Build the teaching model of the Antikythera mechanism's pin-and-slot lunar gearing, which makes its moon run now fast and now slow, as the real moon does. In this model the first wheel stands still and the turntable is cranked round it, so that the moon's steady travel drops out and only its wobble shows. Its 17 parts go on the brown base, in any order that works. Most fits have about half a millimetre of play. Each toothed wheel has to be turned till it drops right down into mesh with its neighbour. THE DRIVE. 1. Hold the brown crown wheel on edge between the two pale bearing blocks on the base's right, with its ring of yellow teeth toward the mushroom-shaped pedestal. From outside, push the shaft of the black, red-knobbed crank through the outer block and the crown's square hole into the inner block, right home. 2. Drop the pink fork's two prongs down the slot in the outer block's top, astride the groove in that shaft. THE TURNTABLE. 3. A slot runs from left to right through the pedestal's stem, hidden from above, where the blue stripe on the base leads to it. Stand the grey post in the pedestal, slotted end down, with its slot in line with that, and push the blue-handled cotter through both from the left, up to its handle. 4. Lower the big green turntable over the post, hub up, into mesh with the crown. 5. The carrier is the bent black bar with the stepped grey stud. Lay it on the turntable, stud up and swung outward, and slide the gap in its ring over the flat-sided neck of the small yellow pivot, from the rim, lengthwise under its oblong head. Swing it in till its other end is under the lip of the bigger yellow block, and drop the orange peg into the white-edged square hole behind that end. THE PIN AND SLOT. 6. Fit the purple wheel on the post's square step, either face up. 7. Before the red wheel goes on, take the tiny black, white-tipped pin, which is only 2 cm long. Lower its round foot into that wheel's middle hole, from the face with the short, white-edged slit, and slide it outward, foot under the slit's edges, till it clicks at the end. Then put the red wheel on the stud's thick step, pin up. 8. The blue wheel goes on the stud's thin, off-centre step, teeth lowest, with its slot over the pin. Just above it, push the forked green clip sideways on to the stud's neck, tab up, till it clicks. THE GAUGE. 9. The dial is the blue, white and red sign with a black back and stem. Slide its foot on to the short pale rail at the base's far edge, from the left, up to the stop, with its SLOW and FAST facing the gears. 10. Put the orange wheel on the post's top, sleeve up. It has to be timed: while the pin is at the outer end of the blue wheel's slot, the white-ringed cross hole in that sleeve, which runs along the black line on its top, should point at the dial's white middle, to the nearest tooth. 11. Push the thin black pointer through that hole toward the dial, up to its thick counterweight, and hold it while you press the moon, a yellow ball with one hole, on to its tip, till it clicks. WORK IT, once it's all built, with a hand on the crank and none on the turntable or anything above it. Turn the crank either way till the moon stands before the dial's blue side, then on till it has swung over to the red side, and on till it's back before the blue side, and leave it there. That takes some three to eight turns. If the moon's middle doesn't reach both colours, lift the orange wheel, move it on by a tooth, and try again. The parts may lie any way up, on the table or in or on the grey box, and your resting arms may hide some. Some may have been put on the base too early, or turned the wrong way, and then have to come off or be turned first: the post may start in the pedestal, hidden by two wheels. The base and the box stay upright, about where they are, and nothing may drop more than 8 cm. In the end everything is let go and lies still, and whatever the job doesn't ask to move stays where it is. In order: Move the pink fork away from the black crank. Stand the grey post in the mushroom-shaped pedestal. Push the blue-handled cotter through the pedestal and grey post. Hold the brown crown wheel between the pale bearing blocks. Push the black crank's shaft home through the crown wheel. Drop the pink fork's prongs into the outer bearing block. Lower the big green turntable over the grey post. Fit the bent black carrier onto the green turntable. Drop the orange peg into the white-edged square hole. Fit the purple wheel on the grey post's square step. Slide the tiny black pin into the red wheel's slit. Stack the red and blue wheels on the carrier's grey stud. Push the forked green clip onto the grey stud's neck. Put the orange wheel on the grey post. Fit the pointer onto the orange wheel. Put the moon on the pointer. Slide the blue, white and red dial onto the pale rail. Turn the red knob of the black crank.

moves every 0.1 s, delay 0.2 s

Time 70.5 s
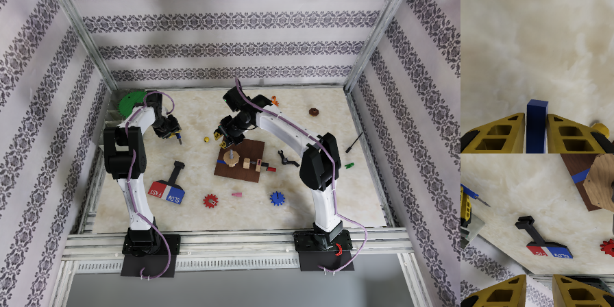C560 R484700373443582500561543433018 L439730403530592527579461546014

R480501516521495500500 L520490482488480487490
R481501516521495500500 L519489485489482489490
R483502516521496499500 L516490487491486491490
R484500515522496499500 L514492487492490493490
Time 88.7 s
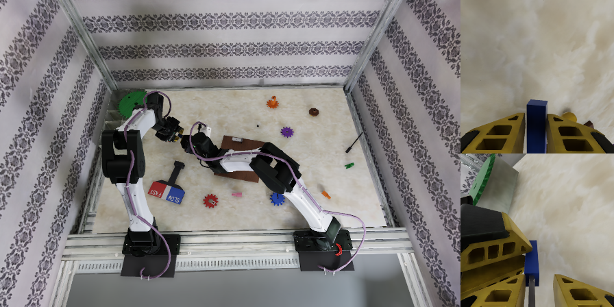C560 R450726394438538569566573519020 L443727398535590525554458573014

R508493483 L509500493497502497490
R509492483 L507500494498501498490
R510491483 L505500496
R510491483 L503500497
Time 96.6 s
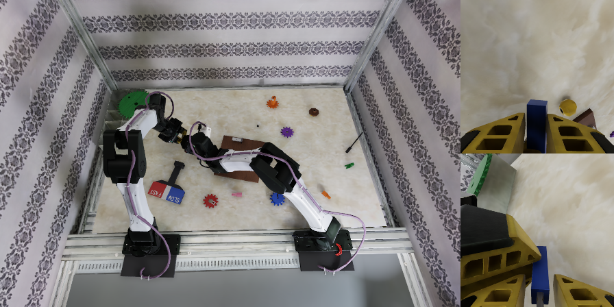C560 R450727393439541568567572517020 L447727395541589521554458573014

R509483487 L493499505502498503490
R510482487 L492499506503498503490
R510482487 L492499507503498503490
R511482488 L493499506503498503490
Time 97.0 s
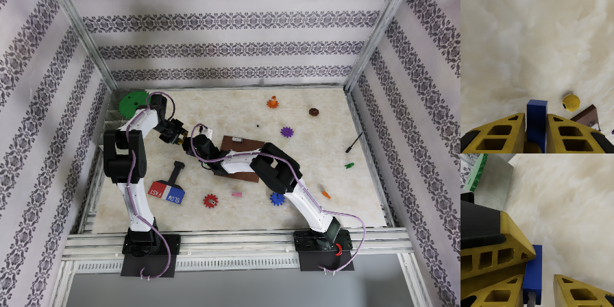C560 R451728391439541568567572517020 L448728395542589519555459573014

R510482489 L494499505502498503490
R509483492 L495499505502499502490
R508484494 L496499505502499502490
R507484495 L497498504
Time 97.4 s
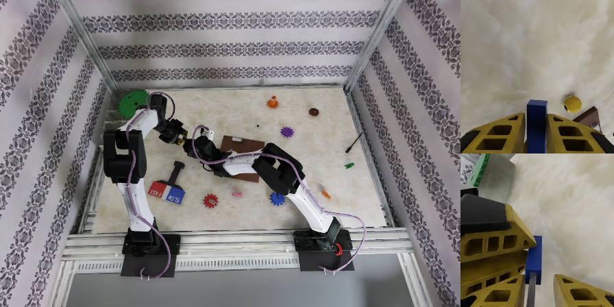C560 R452727389438541567567572518020 L447728395540590519555460573014

R507484495 L498498504
R507484495 L498498504
R507484495 L499497503
R505484497 L500497502
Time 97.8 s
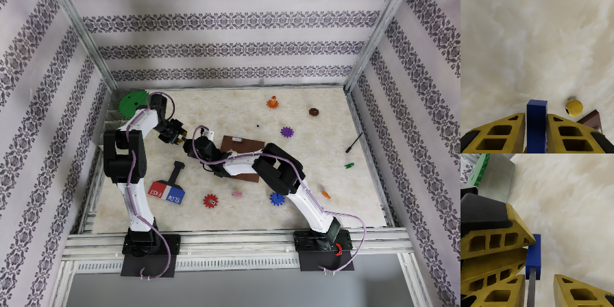C560 R453727389438541567567572518020 L447728395538590520556460573014

R503487499 L500498502
R503496499 L500498501
R503504499 L500498501
R502505499 L501498501
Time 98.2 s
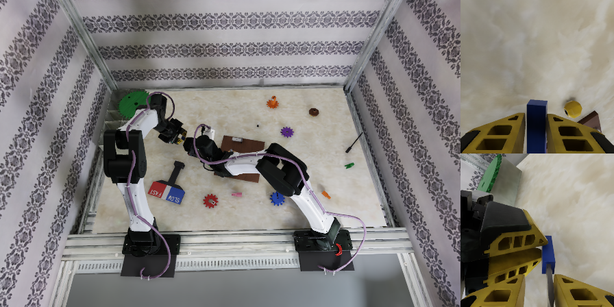C560 R454722388439539569566573518020 L446728395538590521555460573014

R501504500 L501498501
R501502500 L501498501
R500502500 L501498501
L501498500
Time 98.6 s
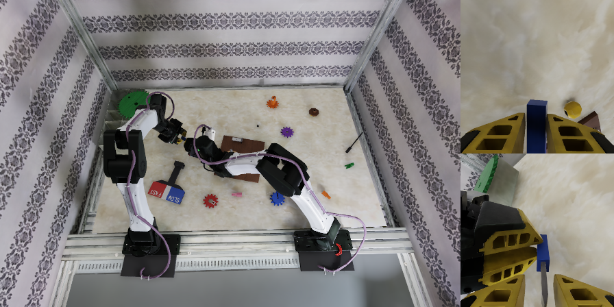C560 R454723388439540569567572517020 L446728396538590521555460573014

L501498501
L501498501
R502501497499500500500 L501498501
R504501494497500500500
R504501494
R501497496
R497496502
R496498506
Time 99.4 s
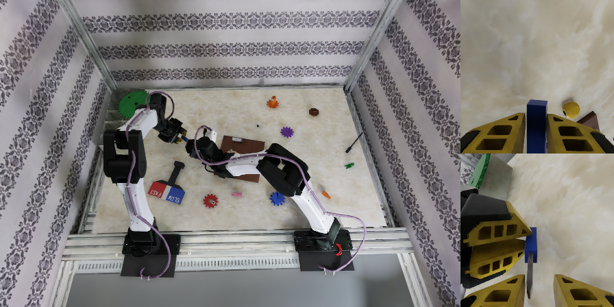C560 R456724387440542568568572514020 L446728396538590521555460573014

R495499507
R493499509
R491500511
R490502512
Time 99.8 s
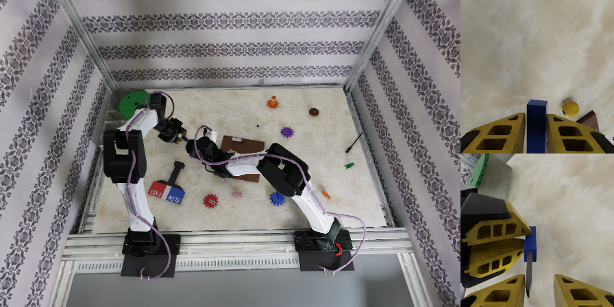C560 R456724387441543568568572514020 L447727396538590521555459573014

R490508511
R491515510
R492517509
R494516508 L502501498
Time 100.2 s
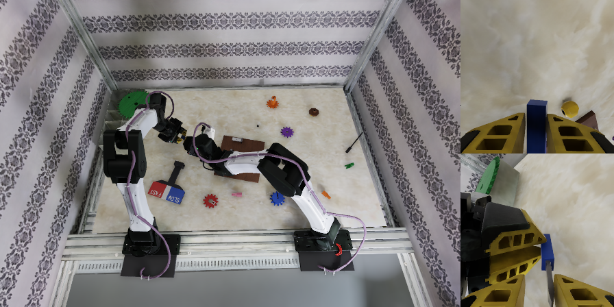C560 R453721389440541569567573515020 L446727396538590521555459573014

R495515507499499500486 L502501498
R495515506499499500486 L501501498
R494512506499499501494 L502501498
R493509506 L502501498
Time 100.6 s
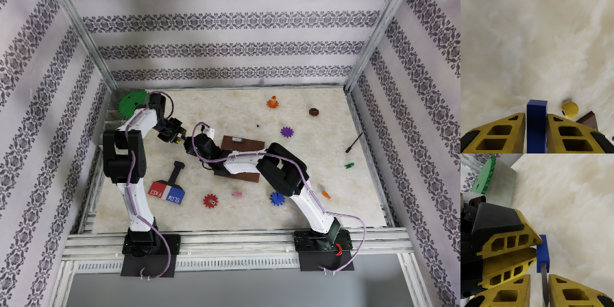C560 R454723389441542569568572514004 L446727396538590522555459573014

R493509505 L502501498
R495508503 L504501497
R498507501 L506500496
R500507500 L508500495499502497490
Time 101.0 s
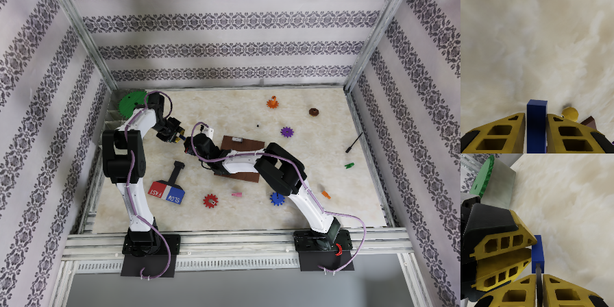C560 R452723391440541569567573515004 L444728397536590524555459573014

R500506499499499499496 L508500495498502497490
R500506499 L508500494498502497490
R500506499 L508500494498501497490
R500506499 L508500494498501497490
